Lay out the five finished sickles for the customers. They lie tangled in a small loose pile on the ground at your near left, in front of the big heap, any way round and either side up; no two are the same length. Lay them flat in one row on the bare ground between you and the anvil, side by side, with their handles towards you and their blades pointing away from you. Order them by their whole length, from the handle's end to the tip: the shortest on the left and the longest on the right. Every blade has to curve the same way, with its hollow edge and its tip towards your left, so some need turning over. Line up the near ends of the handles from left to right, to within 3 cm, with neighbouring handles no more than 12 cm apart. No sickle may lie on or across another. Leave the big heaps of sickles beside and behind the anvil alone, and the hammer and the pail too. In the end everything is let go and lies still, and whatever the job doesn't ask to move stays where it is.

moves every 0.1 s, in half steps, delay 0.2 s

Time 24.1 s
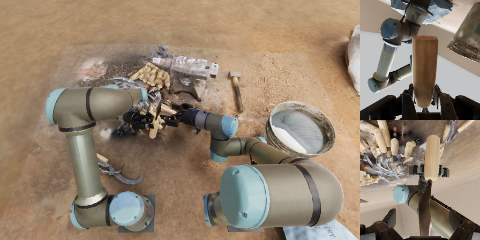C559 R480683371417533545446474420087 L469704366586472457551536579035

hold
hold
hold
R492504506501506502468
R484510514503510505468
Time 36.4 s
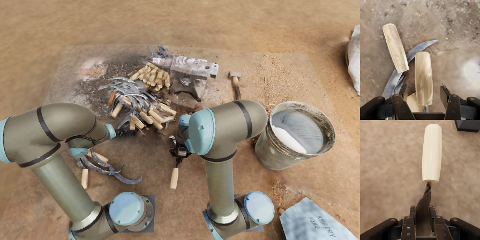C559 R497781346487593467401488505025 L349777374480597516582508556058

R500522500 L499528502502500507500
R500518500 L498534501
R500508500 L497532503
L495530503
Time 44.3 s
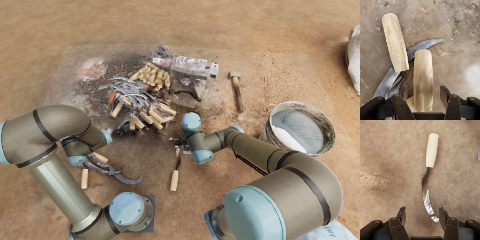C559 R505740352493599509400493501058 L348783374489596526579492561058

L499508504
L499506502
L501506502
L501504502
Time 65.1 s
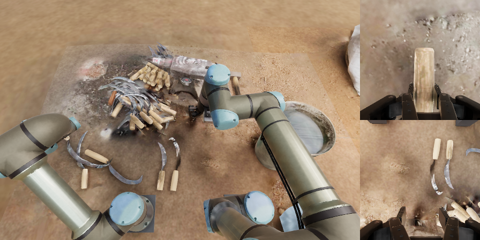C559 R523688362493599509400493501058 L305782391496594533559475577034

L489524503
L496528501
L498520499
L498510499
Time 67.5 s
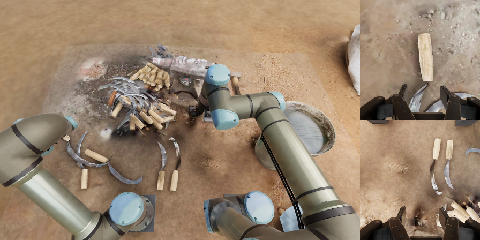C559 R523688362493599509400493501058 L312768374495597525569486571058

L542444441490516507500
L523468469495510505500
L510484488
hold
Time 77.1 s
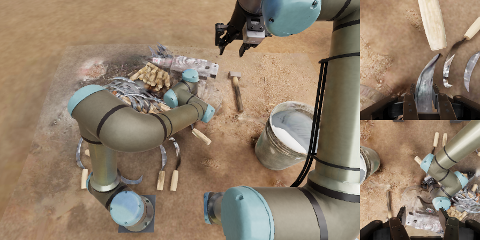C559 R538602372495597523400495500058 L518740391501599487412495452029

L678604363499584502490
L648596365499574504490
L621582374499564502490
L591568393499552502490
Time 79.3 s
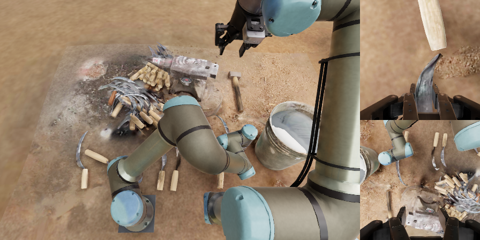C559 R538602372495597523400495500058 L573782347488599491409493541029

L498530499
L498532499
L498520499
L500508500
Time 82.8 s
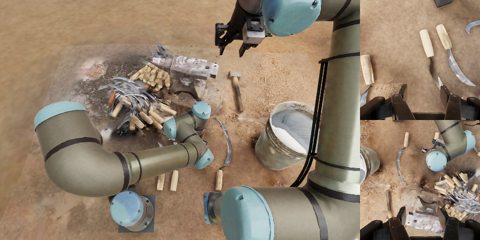C559 R538602372495597523400495500058 L510733346490599490409495541058

L413438500
L427448500
L458472501
L484488499
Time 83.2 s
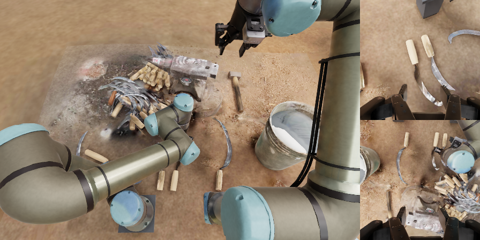C559 R538602372495597523400495500058 L493721346490599490409495541058

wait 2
L499500504
L492504514501496498500
L479508529499492498500
L467514545499486498500
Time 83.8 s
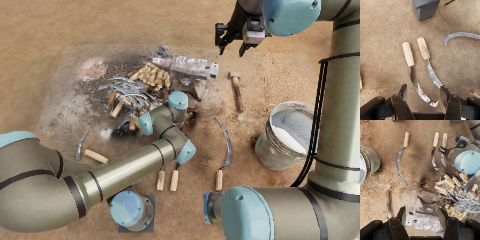C559 R538602372495597523400495500058 L489718346490599490409495540058

L455520558497482497500
L441524569499478498500
L424530578497474495500
L404536583497472495500
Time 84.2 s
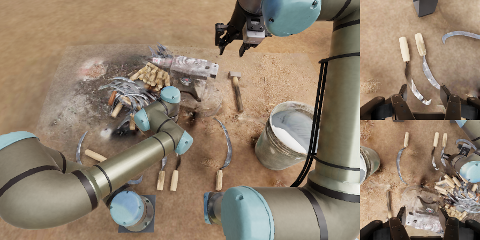C559 R538602372495597523400495500058 L481722356493599488405497531058

L384544586498470493500
L364548584500468494500
L345554579500464494500
L325560567500462494500
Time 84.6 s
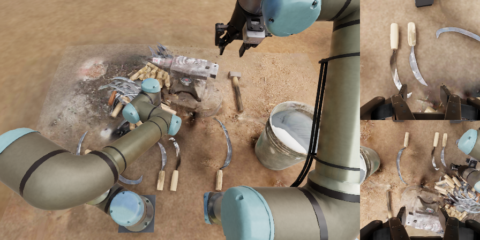C559 R538602372495597523400495500058 L464728369498599486401501515058

L311566552500462492500
L295570533500462492500
L286574514502462492500
L282578490502462492500
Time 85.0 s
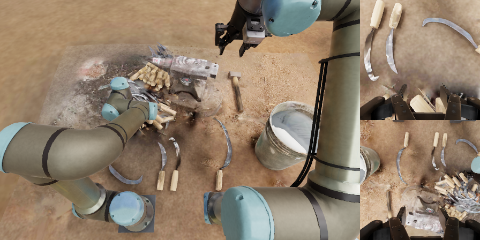C559 R538602372495597523400495500058 L431739381506599487401505491058

L285580468504462493500
L291580447504464495500
L300580429505466495500
L314578414505468495500
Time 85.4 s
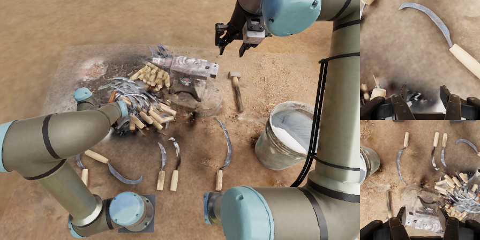C559 R538602372495597523400495500058 L392753379514599491406510467058

L332576404505468495500
L354570400505472497500
L376562402505476497500
L399554409502480499500
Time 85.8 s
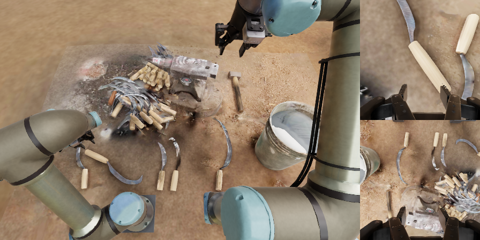C559 R538602372495597523400495500058 L358767363517598498415514449058

L422544422502482499500
L444534441502486499500
L467520464502492499500
L485510485
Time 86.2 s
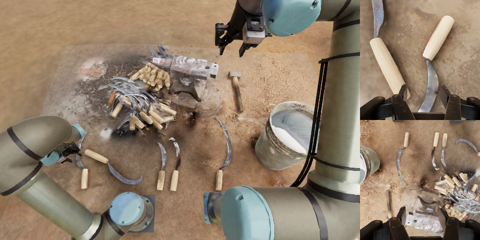C559 R538602372495597523400495500058 L340777347518598502423516439058

L497504497
hold
hold
hold
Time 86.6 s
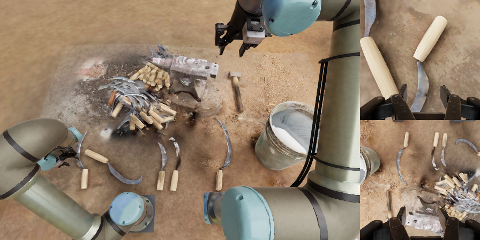C559 R538602372495597523400495500058 L337778344519598503424516437058

hold
L502512501
L504524501
L504532499500502500500
L506522500
L506522500
L506526502
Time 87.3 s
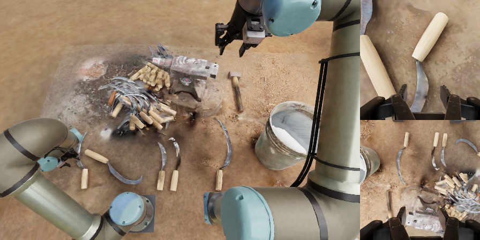C559 R538602372495597523400495500058 L337783344518598503424517438058

L506534502498502499500
L506522502
L504520501
L504522501
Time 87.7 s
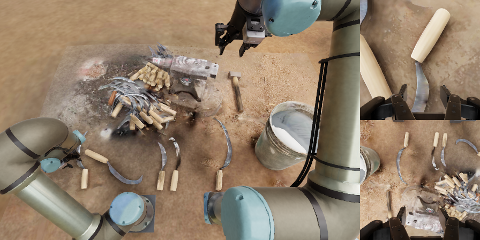C559 R538602372495597523400495500058 L338787344519598503423516438058

L506532500
L508530500
L508530500
L508528500
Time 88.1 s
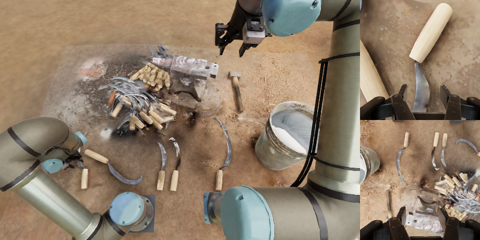C559 R538602372495597523400495500058 L339791344519598503423516438058

L506520502
L504508501
L502500501500500500460
L502500501500500500460
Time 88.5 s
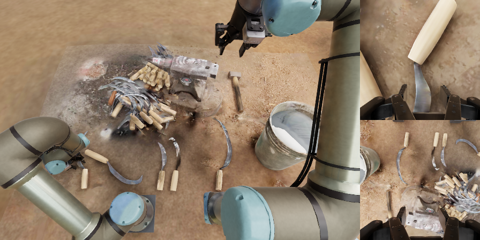C559 R538602372495597523400495500058 L340796344519598503423516438058

L502500501500500500460
L502500501500500500460
L502500501500500500475
L500500500500500500475
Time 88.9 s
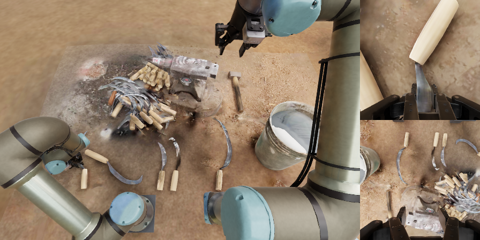C559 R538602372495597523400495500058 L340796344519598503423516438026

L500500500500500500475
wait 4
L500474500
L500450500
L499426502499502502490
L499424502
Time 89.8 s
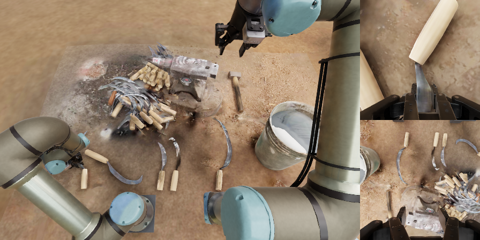C559 R538602372495597523400495500058 L340794344519598503423516438026

L500412500500514500490
L498402499500522500490
L498388501502534501490
L497380503501538502490
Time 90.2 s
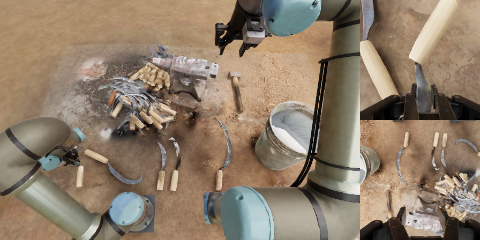C559 R538602372495597523400495500058 L340779344519598501420516442026

L498376501502542501490
L498376501500542500490
L498376501500542500490
L497376503500544500490
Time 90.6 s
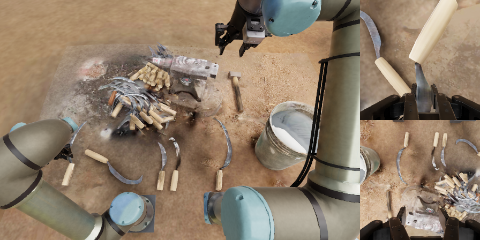C559 R538602372495597523400495500058 L340758344519598497409516463026

L498378501502542501490
L498378501502542501490
L499394502501536502490
L498408501499532502490
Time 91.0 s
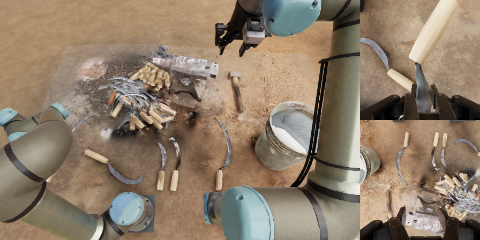C559 R538602372495597523400495500058 L340735344518598492402517489026

L500450500500518500490
L498476501500506500490
hold
hold
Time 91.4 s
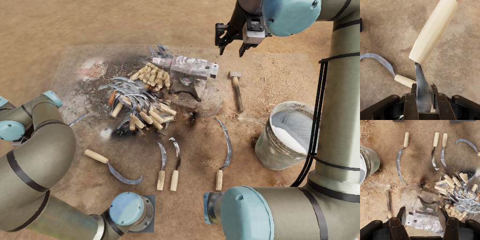C559 R538602372495597523400495500058 L340721344516598489402516506026

hold
hold
L498476499500510500490
L500452500500518500490
L500420500500528500490
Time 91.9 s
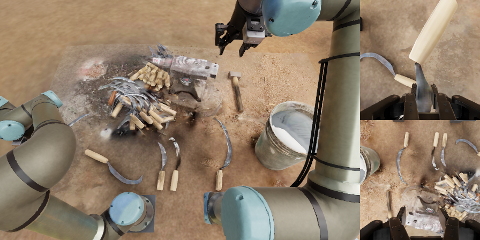C559 R538602372495597523400495500058 L340721344516598489402516506026

L500406500502532501490
L500410500502530501490
L500426500500526500490
L500460500499514502490
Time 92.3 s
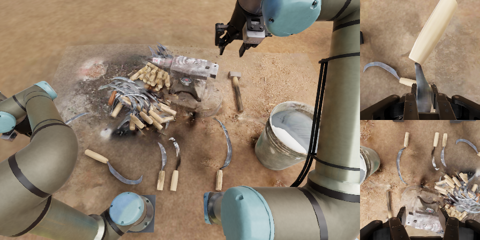C559 R538602372495597523400495500058 L340707344514598487404517522026

L500482500499506502490
hold
hold
hold
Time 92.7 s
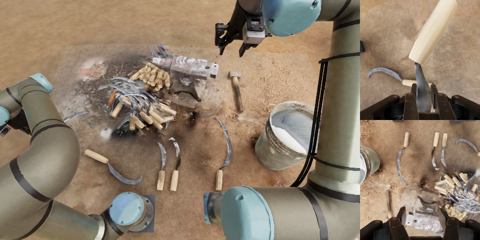C559 R538602372495597523400495500058 L340700344512598486406516531026

hold
L506502500499502498490
L526512503499508489490
L554528509498518479490
L586546512497526468490
L614556509495534459490
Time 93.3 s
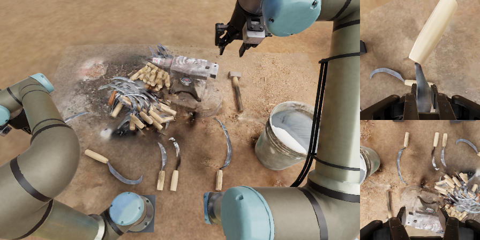C559 R538602372495597523400495500058 L343701344515598485408520533026

L637558508496538449490
L655554504496542441490
L671548499496542434490
L683538492497540429490
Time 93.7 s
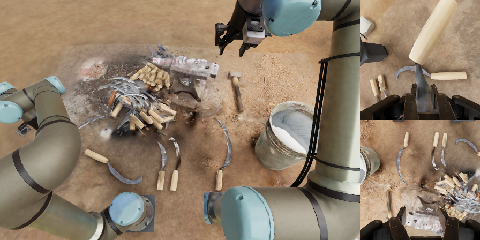C559 R538602372495597523400495500058 L364710346537590477426544551026

L687526486498536425490
L685512484499530423490
L681500485499524423490
L673490485500516425490
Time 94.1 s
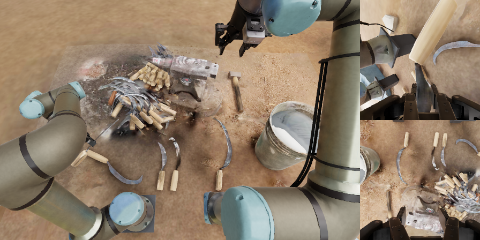C559 R538602372495597523400495500058 L397716345566566463467569564026

L663482488500508427490
L650478491498500433490
L636478497497492439490
L622480501496488449490
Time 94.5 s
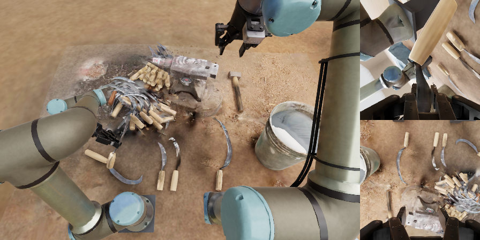C559 R538602372495597523400495500058 L429714342585529456509575566026

L609484506496484457490
L598490507495482465490
L583498507495482474490
L571504508495482480490
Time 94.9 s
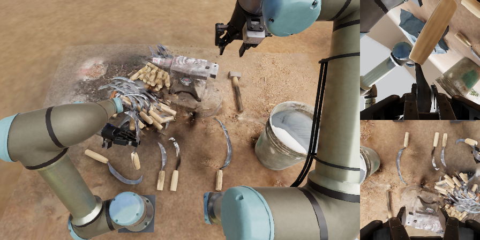C559 R538602372495597523400495500058 L451710343593499462527570566026

L559508506496484486490
L546510505496486491490
L532508503497490495490
L518506501499494498490
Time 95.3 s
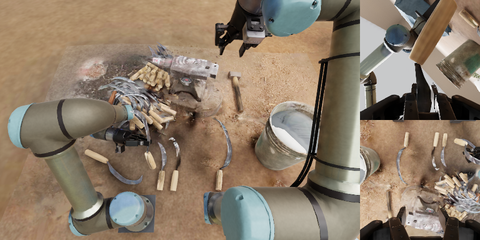C559 R538602372495597523400495500058 L464711344595487473529569567026

L508504500
L502502499
hold
hold
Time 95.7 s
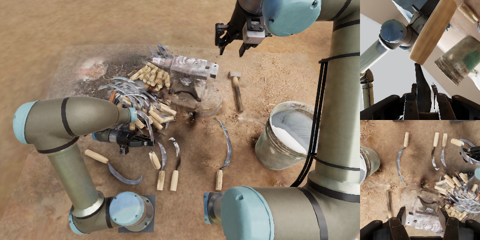C559 R538602372495597523400495500058 L467712344596485476527568568026

hold
R497504503
R487516515501496502500
R473534530502490507500
R456552544505482512500
R442568552506478514500
R429584559508474517500
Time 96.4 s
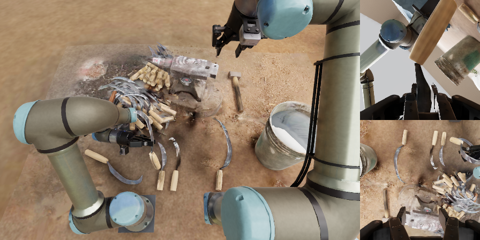C559 R535608377490597524401491495058 L467712344596485476527569567026

R420598561509470521500
R411610556510464524500
R405622548512462524500
R399628534514460525500
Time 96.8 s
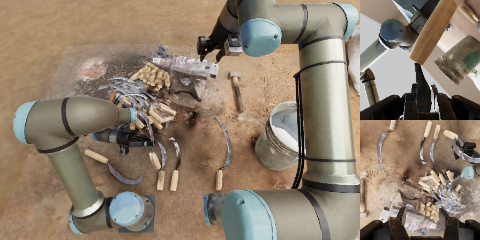C559 R523622386476594525404481479058 L467712344596485476527569567026

R397634519515460527500
R396634500517458528500
R397634481519460528500
R403628462521460527500
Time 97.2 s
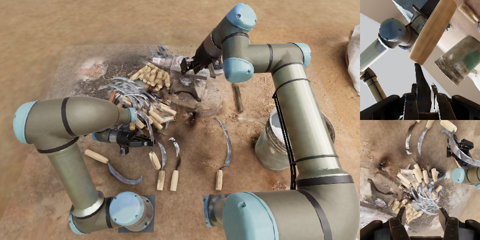C559 R505646392455586525417469454058 L467712344596485476527569567026

R408620443521462527500
R417608425523462527500
R425598412521464527500
R436584405522466525500
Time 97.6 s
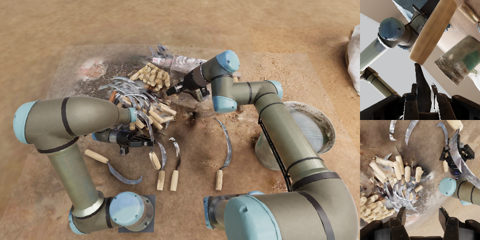C559 R487670385435573521437464431058 L467712344596485476527569567026

R442572403521470522500
R454560404519474522500
R463546411515480519500
R474534424512484516500
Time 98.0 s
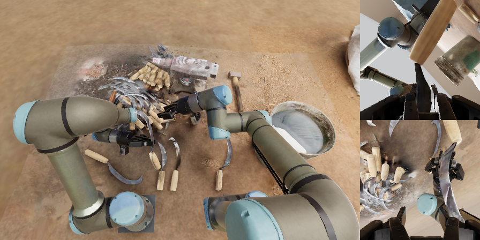C559 R476686368421559515459467415058 L467712344596485476527569567026

R480524440509488511500
R488512461507492506500
R495506482
R497500495
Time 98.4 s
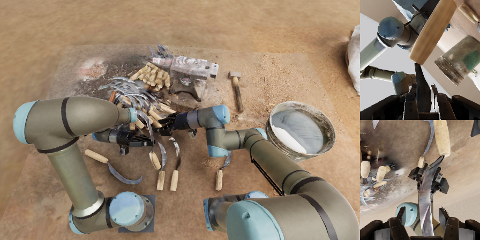C559 R471692355414550511470470409058 L467712344596485476527569567026

hold
hold
hold
hold
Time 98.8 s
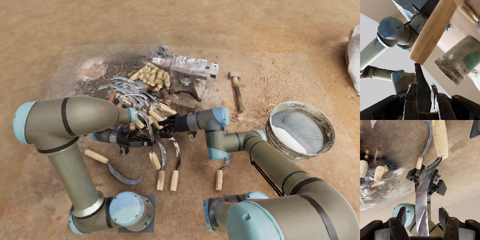C559 R471692354414550511471470409058 L467712344596485476527569567026

R489504501
R478510504501502496500
R474514505
R474514505501504496500
R476514506
R481512503501502498500
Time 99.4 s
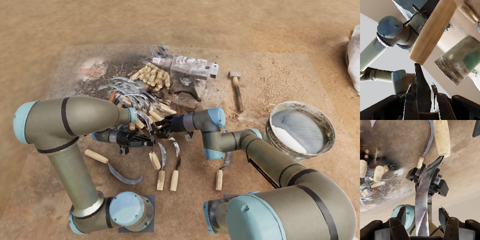C559 R467694354415551512470472409058 L467712344596485476527569567026

R482510503
R482510503
R480514505
R481514503
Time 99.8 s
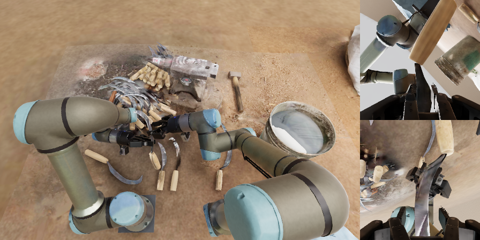C559 R463696355415552513469472409058 L467712344596485476527569567026

R487508503
R494504500
R500500500501500498460
R500502500501500498460
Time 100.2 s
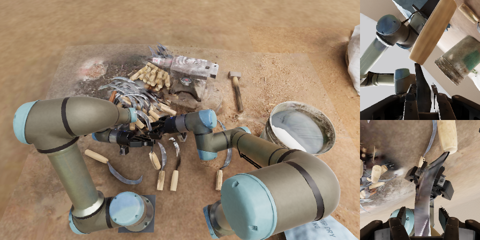C559 R460698356415552513469472409058 L467712344596485476527569567026

R500500500500500500460
R500500500500500500460
R500500500500500500472
R500500500500500500474
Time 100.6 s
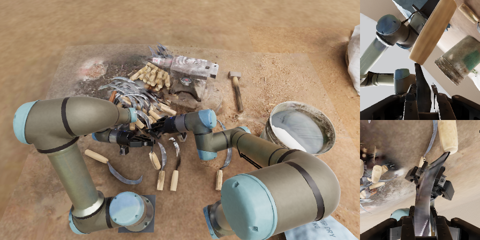C559 R460698356416552513469472409027 L467712344596485476527569567026

R500500500500500500474
R500500500500500500474
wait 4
L502500501500500500533
L502500501500500500533
